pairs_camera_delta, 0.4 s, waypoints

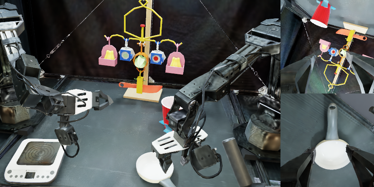R 94 201 729, -5 85 52, -88 21 -42, 54. L -111 26 773, 63 12 77, -78 10 62, 54. Camera 618, 4 -88 -47

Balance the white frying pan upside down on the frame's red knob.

R: position x=-1 y=+15 z=-7 rotation rx=-2.1 ry=-0.7 rz=-0.3 grip=-1 | L: position x=+0 y=+0 z=+0 rotation rx=+0.0 ry=+0.0 rz=-0.3 grip=+1
